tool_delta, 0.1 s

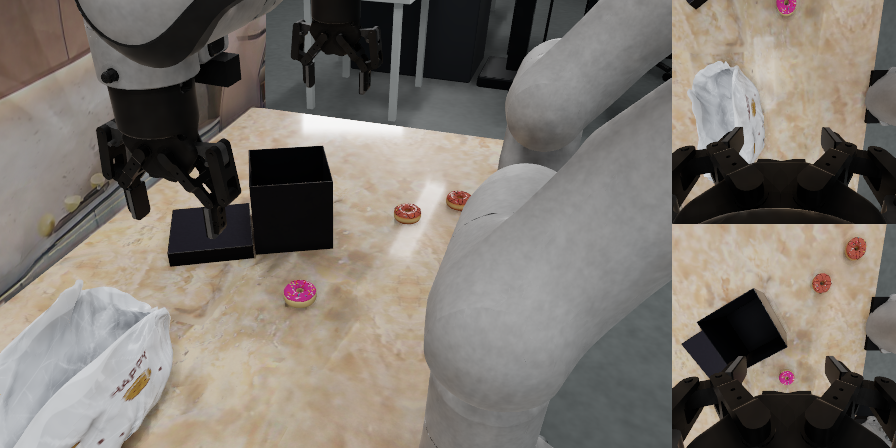R 0 327 911, 0 100 0, 93 0 -36, 85. L -165 323 500, 0 100 1, 92 0 -38, 85. Camera 631, 0 55 84, 100 0 0

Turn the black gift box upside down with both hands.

R503496505499498498460 L508499505501502498460
